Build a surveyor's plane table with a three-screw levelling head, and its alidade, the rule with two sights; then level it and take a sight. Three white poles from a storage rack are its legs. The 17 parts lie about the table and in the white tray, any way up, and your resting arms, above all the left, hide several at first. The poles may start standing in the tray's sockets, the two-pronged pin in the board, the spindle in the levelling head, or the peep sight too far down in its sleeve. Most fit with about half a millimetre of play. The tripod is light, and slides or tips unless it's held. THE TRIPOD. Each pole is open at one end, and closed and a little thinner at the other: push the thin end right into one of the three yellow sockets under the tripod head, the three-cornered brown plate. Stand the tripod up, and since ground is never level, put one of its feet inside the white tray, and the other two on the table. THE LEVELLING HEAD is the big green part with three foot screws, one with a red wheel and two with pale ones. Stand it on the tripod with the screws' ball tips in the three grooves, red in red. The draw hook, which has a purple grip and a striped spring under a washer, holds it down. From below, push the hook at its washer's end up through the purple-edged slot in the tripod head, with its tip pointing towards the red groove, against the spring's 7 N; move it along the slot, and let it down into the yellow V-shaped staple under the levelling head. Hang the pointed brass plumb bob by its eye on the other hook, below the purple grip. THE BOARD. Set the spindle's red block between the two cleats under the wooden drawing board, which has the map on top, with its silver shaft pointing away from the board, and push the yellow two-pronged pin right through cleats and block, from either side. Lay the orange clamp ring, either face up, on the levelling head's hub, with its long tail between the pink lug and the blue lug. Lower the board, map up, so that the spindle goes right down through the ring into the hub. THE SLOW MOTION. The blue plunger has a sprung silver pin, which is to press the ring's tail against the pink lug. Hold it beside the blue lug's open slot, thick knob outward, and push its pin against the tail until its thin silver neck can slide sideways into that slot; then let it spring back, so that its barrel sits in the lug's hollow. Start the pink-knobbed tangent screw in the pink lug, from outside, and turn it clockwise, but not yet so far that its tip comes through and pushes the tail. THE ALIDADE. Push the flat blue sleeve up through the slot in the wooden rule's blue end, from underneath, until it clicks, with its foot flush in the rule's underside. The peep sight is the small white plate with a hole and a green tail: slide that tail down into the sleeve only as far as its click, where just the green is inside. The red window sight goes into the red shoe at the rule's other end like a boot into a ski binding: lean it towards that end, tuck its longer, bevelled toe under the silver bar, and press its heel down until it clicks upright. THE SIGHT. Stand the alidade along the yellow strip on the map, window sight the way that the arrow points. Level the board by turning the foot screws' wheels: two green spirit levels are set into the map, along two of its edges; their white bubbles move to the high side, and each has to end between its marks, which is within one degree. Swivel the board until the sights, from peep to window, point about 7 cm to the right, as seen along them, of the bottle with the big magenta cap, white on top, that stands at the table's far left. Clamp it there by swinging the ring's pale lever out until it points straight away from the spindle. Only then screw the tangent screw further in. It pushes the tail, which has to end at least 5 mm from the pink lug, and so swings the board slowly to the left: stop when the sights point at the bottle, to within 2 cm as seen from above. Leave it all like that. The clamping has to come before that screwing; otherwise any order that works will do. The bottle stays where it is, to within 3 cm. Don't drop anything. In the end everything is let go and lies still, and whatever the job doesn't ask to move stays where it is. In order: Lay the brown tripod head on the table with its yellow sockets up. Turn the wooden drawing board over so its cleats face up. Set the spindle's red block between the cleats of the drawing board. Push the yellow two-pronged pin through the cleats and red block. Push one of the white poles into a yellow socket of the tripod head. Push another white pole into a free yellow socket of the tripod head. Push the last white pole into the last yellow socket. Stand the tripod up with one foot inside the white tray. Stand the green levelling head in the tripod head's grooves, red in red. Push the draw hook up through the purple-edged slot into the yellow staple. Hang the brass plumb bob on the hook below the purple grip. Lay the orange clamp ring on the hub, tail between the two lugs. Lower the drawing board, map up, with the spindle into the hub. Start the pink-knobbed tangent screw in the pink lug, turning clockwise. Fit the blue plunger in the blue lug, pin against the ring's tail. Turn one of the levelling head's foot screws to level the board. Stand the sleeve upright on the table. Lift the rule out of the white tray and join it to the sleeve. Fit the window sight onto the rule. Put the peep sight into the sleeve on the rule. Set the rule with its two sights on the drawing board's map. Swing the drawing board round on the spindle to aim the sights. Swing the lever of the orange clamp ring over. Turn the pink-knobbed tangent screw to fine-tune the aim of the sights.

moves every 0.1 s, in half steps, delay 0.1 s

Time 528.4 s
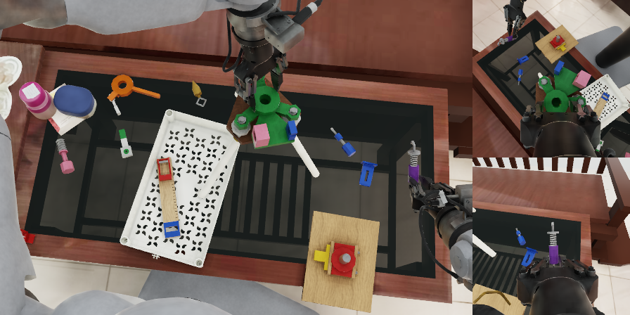C573 R591772322490571570599502512019e613643225 L513722345513596477425494434054e422625332

R365476465555498513490
R362478476549496514490e471604468
R366480483544498511490e460616465
R379480496542502510490
R370482502540500510490
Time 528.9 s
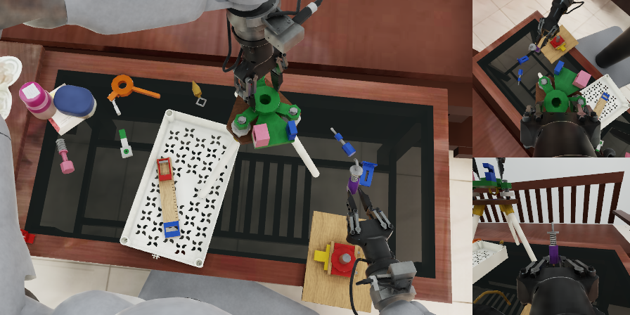C573 R555764316482528594598505518019e606666215 L513722345513596477425494434054e422625332

R381484510535502508490e410634414
R388492512531504507490
R391490524526504506490
R393496527520504505490
R434498548511504503490
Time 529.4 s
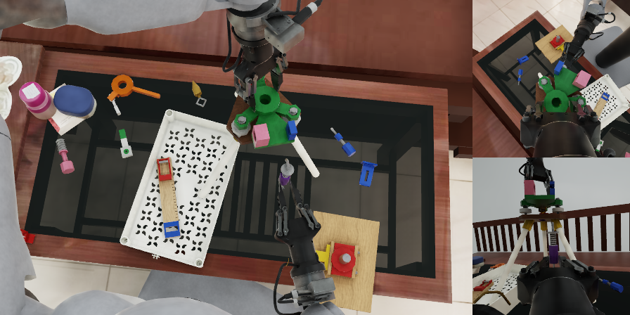C573 R520759320479497598598506521019e582696201 L513722345513596477425494434054e422625332

R471506563e437536518
R497504569e456522522
R497502561
R502504532
R507500513
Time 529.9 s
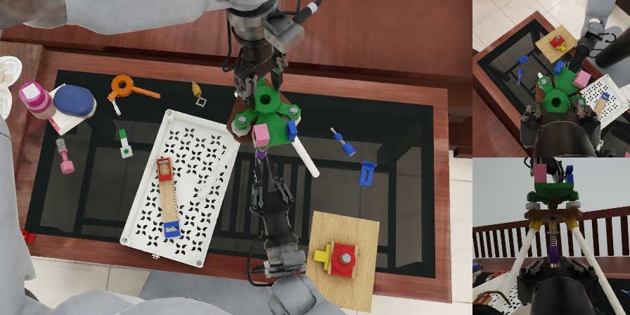C573 R512760334480493598598507520019e568705204 L513722345513596477425494434054e422625332

R506502500
R504500501
R504500501
R504500501
hold
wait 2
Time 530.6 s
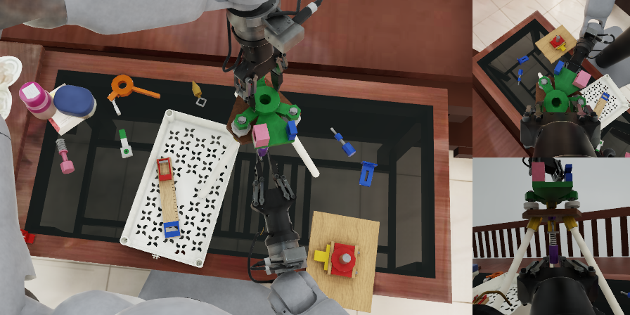C573 R512760334481494598598506520019e567705205 L513722345513596477425494434054e422625332

L500502500
L500506500
L500508500
L500508500
L500508500
L500506500
L500506500
L500506500
L500506500
L500508500
L500508500
L500508500
L500506500
L500506498
L500506498
R495496520 L500506500
R492494539 L500506500
R491478537 L500506498
R498472523e492504492 L500506498
R500470506e496504476 L500508498
R501468498 L500508500
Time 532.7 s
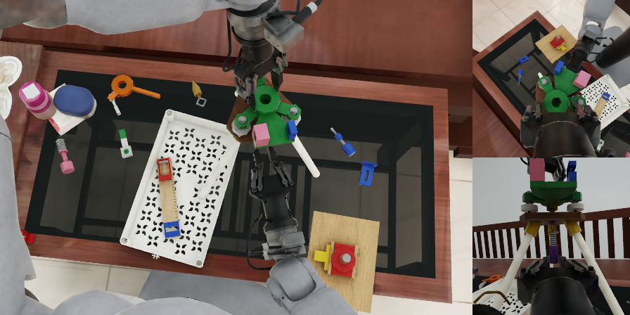C573 R511756341481494598598506520019e566706207 L513722345513596477425494434054e422625332

R499468494 L500506500
R501468496 L500506498
R498470499 L500506498
R498472500e495502479 L500506498
R499466502e492504477 L500506500
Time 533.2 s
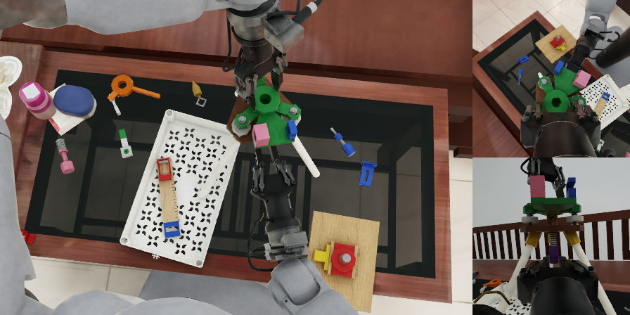C573 R512751340481495598598506520019e569705203 L513722345513596477425494434054e422625332

R499460504 L500504500
R497468505
R497476505 L500502498
R497482505
R497482505
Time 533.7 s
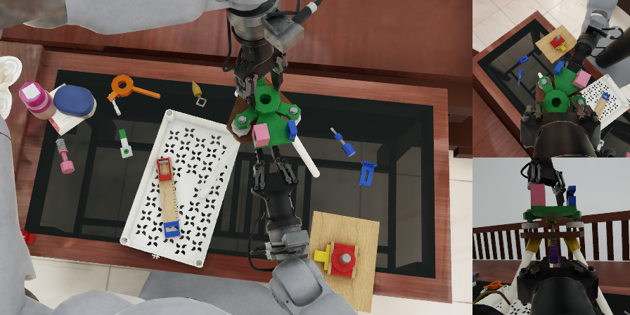C573 R512748340481496598598506520019e568705200 L513722345513596477425494434054e422625332

R497482505
R497482505
R497484505
R499490502
R499492502
R499494502
R496496509 L500504498
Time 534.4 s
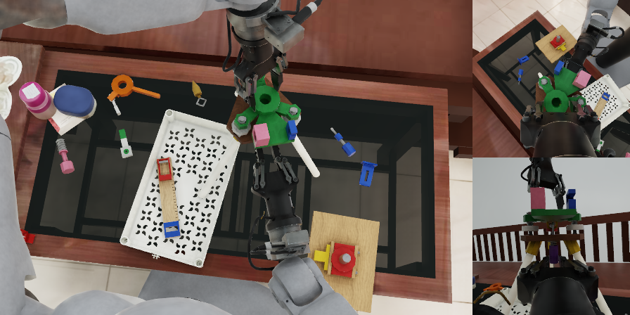C573 R512747340481494598598506520019e568705200 L513722345513596477425494434054e422625332

R496496516 L500504498
R496498517
R498500517
R498502517 L500502498
R500504515e480510503
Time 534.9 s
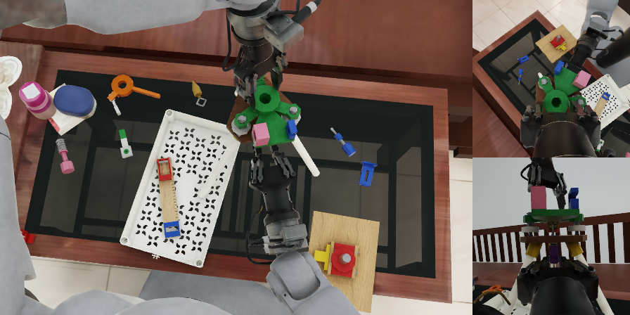C573 R511746343481494598598506520019e567706202 L513722345513596477425494434054e422625332

R500510508e479510497
R502516501 L501502496
R502520500 L501504496
R502520500 L501504496
R502514500 L501506496
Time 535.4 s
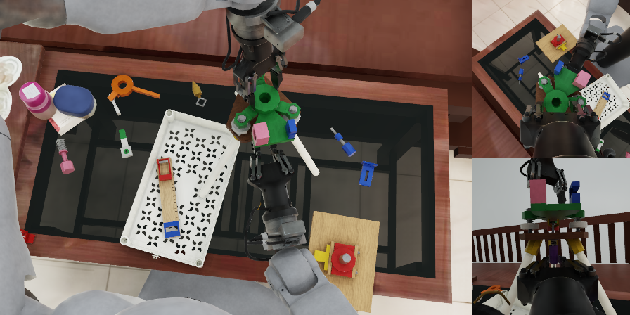C573 R510748344481493598598506520019e564707203 L513722346513596477425494434054e421625332

R503512497 L500508494
R503510497 L500508494
R503510497 L500508494
R503510497 L500508494
R503510497 L500508494
R503510497 L500508494
R501510498 L500506494
R501510498 L500506494
R501508498 L500506494
R501508498 L500508494
R502506500 L500508494
R500506500 L500508494
R500506498 L500508494
R500506498 L500508494
R500504500 L500508494
R500504500500500500514 L500508494498502500514
R500504500500500500514 L500508494498502500514
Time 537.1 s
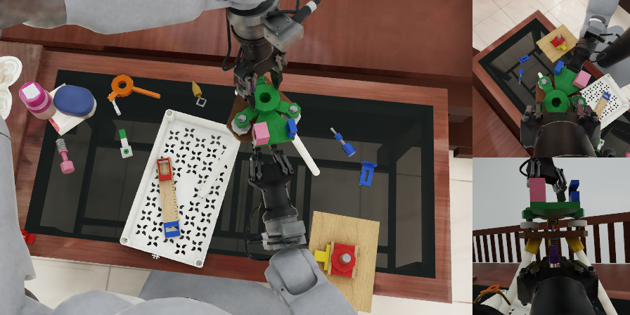C573 R511748345481493598598506520020e563707203 L513722346513596477425494434054e422625332

R500502498500500500511 L500506494500500502512
R496494499 L499504494
R498494499 L499504494
R498496500 L499504494
L499504494
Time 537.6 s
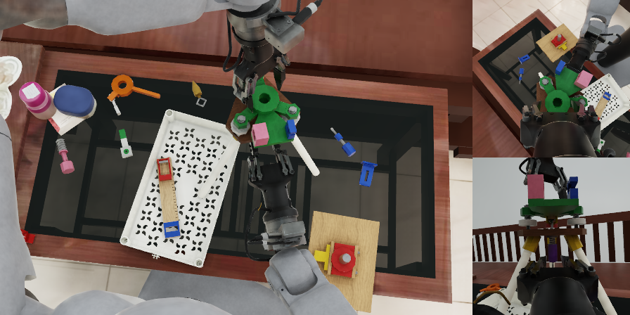C573 R511749345481493598598506520031e563707202 L513723346513597478425495434067e421624332

L499504494
L499504494
L499504494
L499504494
L499504494
L499504494
L499504494
L499504494
R503500487 L493468504
R506500476 L485434514
R508504467 L455444541507512496500
R507504469 L422476557514524492500
R505502470 L401520558517530494500
R507502469e495500464 L407540555519534495500e438490477
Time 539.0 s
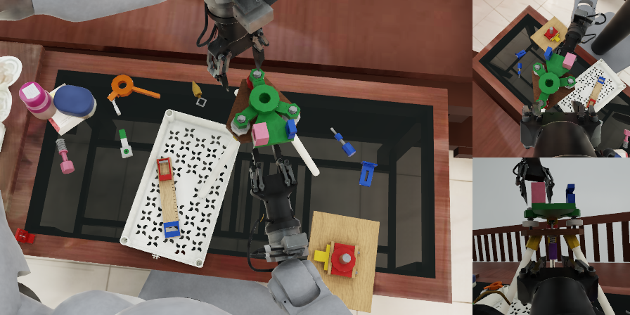C573 R512749338481493598598506520031e565706198 L500716355512598483417500444067e412621330

R507502471e492500463 L416562544522538496500e451498479
R510502475 L421572545524540498500
R509500479 L433588536520542499500
R507500480 L438598532521542501500
R508500482 L447606528521540503500
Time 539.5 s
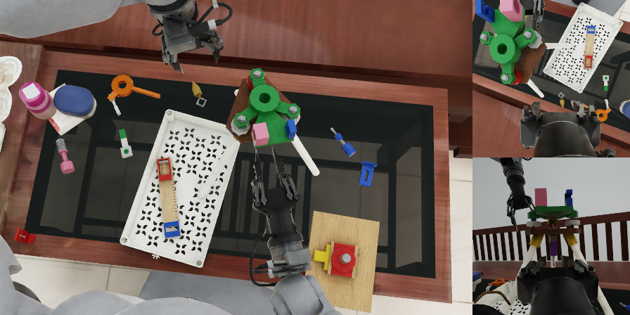C573 R513750332480493598598506520031e565706191 L480734368512599500403512481067e401623325

R508502483e492500475 L455610524522540505500
R508500483e489500474 L467616517520540505500
R506502484 L476620512518538508500
R505500486 L491618504517534508500e529560509
R507500486 L500614500515530509500e535564509
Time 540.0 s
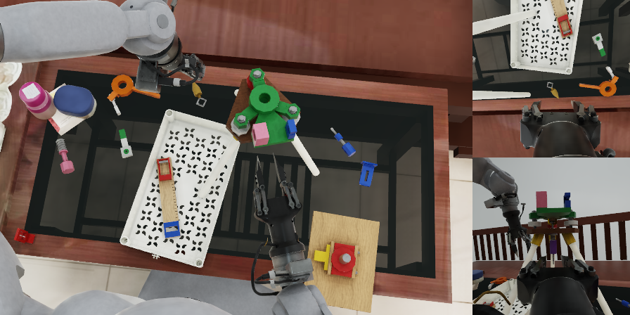C573 R514750328480493598598506520031e564705187 L471763375511598518402507521067e402633326

R507500488 L512594497512522505500
R507500488 L517574494509516504500
R509500487e488500478 L519558493507512504500
R509500487e486500477 L521552493505510503500
R506502492 L514528497502506501500
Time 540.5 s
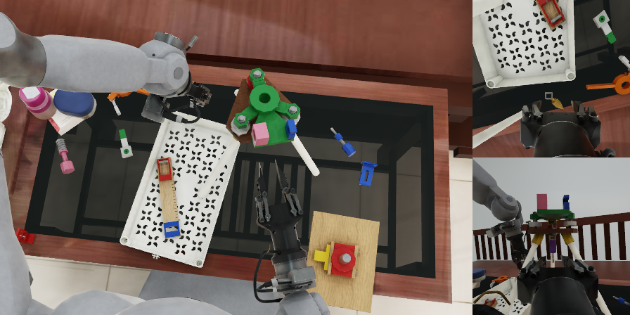C573 R515750324480493598598506520031e564705184 L475784374510596525408500538067e411645327

R502500500 L502510500
L501500504
L503498503
L504498501
L504498501
L504498501
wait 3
L511510501500500498470
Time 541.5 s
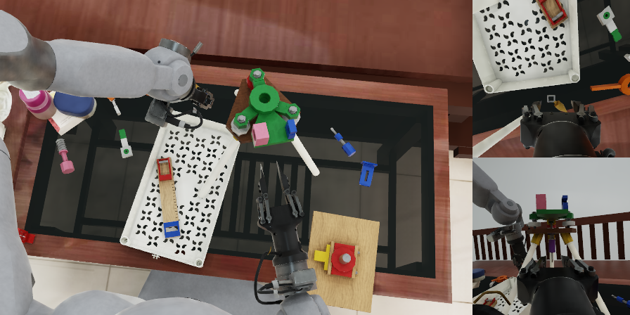C573 R515750324481493598598506520031e563705182 L475786374510596526408499540067e413647328

L517518502500500498470
L514522498500500498480
L510518499
L502510501
L502510501
